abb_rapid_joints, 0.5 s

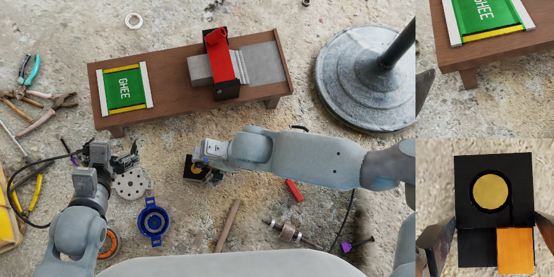R joints -16 61 -68 79 34 -34 -15, 369 1 51, 8 36 -93, 98 -17 2, 70. L joints 93 -71 -26 -114 -17 28 -5, 414 221 221, 80 -9 -60, -12 -99 0, 101. Camera 104 7 1197, 29 -2 -96, -5 -100 0
T_ROB_R: MoveAbsJ [-16.1,60.8,-68.0,79.4,33.6,-33.7,-15.1], vmax, fine, tool0;
T_ROB_R: g_MoveTo 70.1;
T_ROB_L: MoveAbsJ [92.8,-70.9,-26.1,-114.3,-17.1,27.6,-5.5], vmax, fine, tool0;
T_ROB_L: g_MoveTo 101.4;

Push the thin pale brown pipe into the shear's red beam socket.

T_ROB_R: MoveAbsJ [-16.8,62.4,-70.0,78.4,37.9,-31.8,-10.5], vmax, fine, tool0;
T_ROB_R: g_MoveTo 44.6;
